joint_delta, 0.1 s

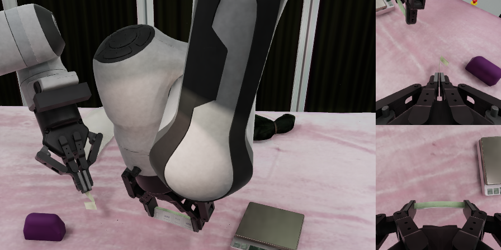R joints 48 15 -12 -145 -52 164 61, 385 31 52, 30 -10 -95, -33 -94 0, 73. L joints -1 31 8 -116 -29 111 117, 458 208 53, -46 -44 -77, -69 73 -1, 2. Camera -133 -56 485, 88 11 -46, 13 -99 0

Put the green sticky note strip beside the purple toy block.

R369485607486753491224460 L510519503510505501513498
